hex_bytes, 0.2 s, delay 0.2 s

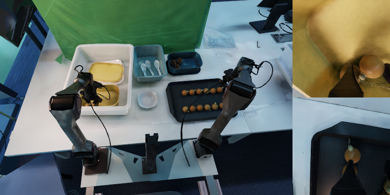R 502 805 552, 3 100 6, 27 5 -96, 52. L -336 850 460, -9 98 -15, 91 2 -41, 49. Camera 893, 0 86 51, 100 1 0

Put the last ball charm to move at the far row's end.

8008008008008008007B68008008008027F77F6B9E
